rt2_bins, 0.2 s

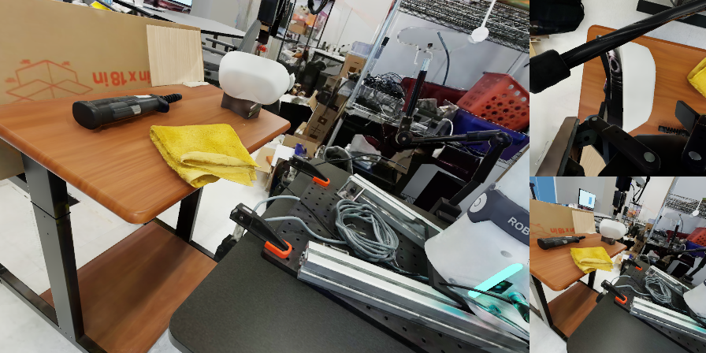R 543 -166 204, 4 -16 -99, -28 95 -17, 88. Camera 235 439 253, 27 -82 -51, -83 -46 30

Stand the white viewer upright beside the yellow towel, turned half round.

1 128 128 128 128 128 128 0
